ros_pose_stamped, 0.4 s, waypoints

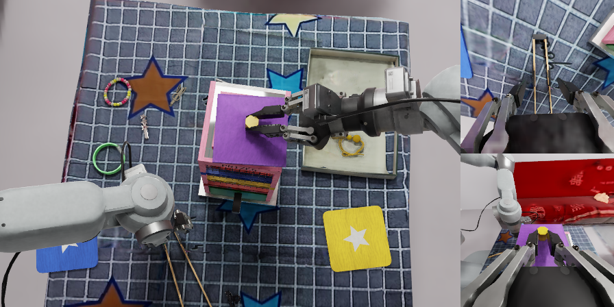R 404 -20 373, 2 90 -43, 100 -3 -1, 20. L 260 136 30, -10 -4 -99, 42 -91 -1, 62. Camera 137 3 1155, 27 1 -96, 4 -100 0
right_pose: {position: {x: 0.4041, y: -0.0204, z: 0.3730}, orientation: {x: -0.610, y: -0.587, z: -0.377, w: 0.375}}
right_gripper: {position: 0.0199}
left_pose: {position: {x: 0.2595, y: 0.1362, z: 0.0296}, orientation: {x: 0.976, y: 0.213, z: -0.051, w: 0.007}}
left_gripper: {position: 0.0617}

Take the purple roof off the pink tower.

right_pose: {position: {x: 0.3190, y: -0.0601, z: 0.3729}, orientation: {x: -0.538, y: -0.671, z: -0.320, w: 0.397}}
right_gripper: {position: 0.0000}
left_pose: {position: {x: 0.2576, y: 0.1346, z: 0.0144}, orientation: {x: 0.976, y: 0.213, z: -0.053, w: 0.008}}
left_gripper: {position: 0.0615}
